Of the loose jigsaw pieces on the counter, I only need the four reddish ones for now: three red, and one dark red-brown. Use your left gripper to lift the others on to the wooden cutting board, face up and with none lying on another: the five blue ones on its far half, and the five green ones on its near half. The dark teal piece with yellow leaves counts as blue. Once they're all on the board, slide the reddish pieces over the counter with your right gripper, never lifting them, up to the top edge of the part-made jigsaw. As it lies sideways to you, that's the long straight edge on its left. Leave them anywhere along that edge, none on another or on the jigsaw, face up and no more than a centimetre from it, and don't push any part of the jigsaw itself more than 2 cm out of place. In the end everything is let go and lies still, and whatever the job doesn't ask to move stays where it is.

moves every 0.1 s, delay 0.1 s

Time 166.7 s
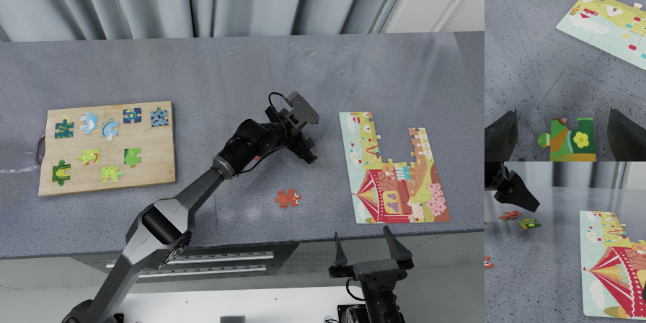C566 R569699299491513599599492511105 L545710364559568544559501419065

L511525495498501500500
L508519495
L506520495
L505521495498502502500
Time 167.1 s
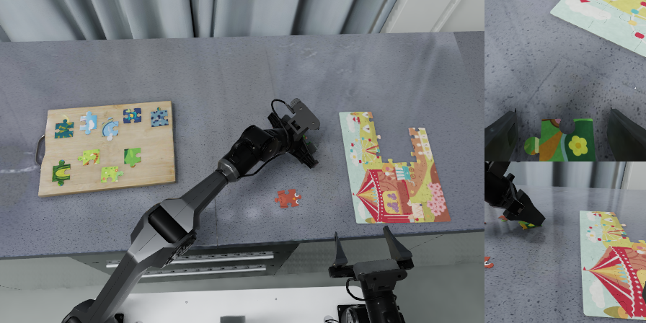C566 R569699299491513599599492511105 L546715364559567544559500419065

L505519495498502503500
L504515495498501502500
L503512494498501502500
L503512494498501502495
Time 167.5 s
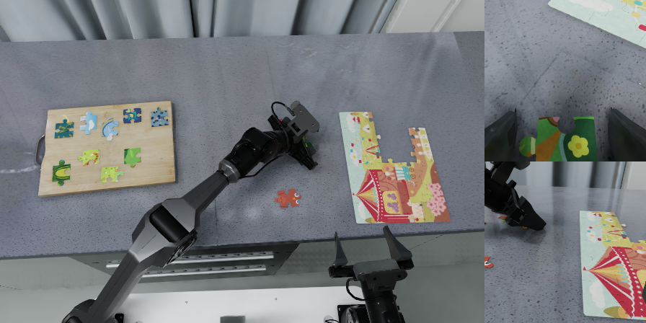C566 R569699299491513599599492511105 L547717364560568544559500419065

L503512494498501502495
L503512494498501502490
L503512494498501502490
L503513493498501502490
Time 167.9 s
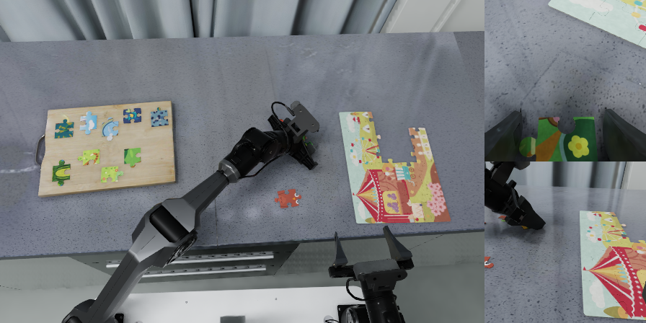C566 R569699299491513599599492511105 L547717364560567544559500419054

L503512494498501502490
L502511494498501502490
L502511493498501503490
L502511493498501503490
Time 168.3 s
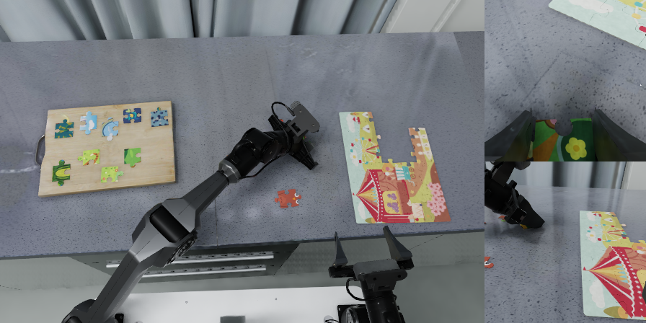C566 R569699299491513599599492511105 L547717364560567544559500419040

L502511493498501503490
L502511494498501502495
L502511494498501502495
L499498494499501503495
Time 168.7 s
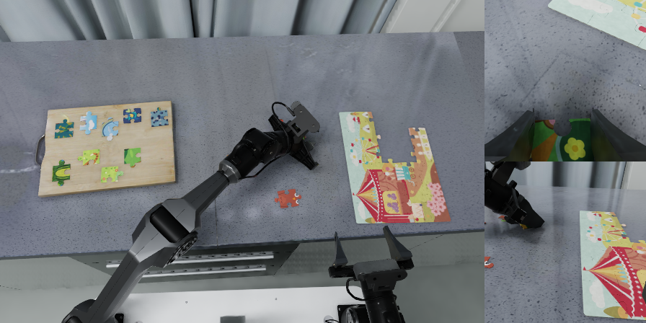C566 R569699299491513599599492511105 L547717364560567544559500419039

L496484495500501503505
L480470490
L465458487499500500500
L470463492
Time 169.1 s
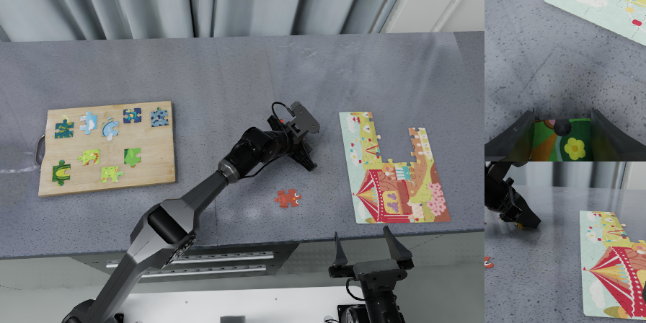C566 R569699299491513599599492511105 L543713359558571541558500418039

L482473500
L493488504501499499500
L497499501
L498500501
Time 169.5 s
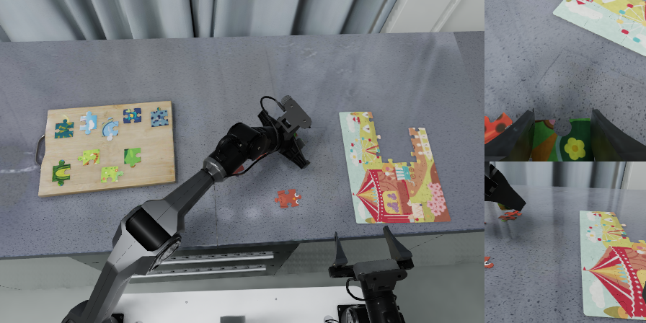C566 R569699299491513599599492511105 L540706359559569542558500419039

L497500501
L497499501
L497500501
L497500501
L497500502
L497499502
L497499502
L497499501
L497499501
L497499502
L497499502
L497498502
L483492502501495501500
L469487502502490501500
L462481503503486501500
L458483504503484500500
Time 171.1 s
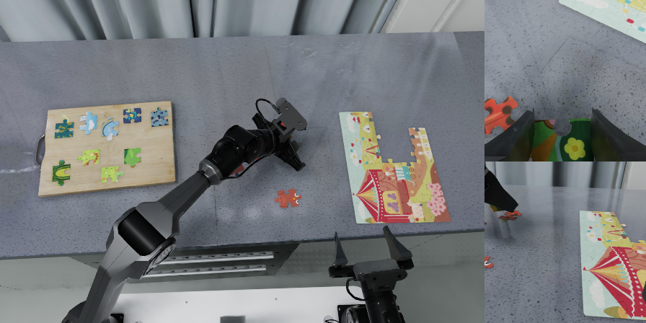C566 R569699299491513599599492511105 L533704357555570546564501423039

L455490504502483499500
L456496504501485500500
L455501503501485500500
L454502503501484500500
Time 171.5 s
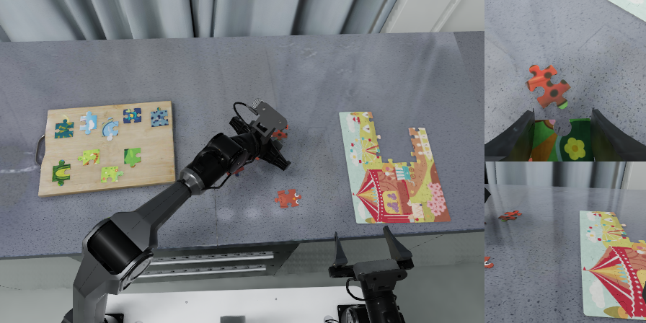C566 R569699299491513599599492511105 L520701356546570555576501435039

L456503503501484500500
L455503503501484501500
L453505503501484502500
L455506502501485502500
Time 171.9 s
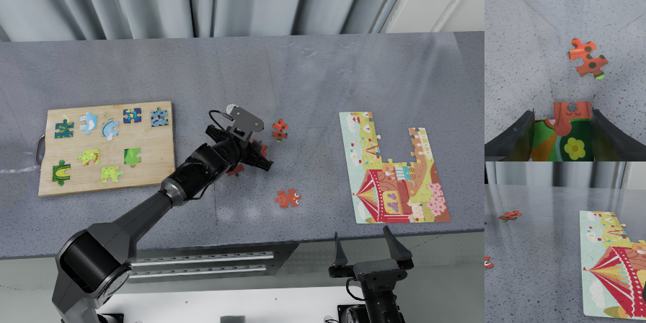C566 R569699299491513599599492511105 L506701354536570562586501449039

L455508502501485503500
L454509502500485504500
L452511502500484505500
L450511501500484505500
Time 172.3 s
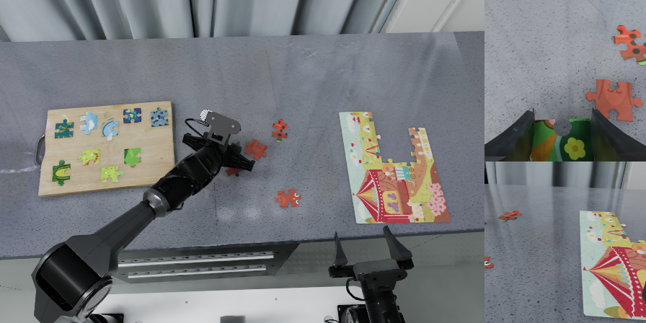C566 R569699299491513599599492511105 L493701352526569568593501464039

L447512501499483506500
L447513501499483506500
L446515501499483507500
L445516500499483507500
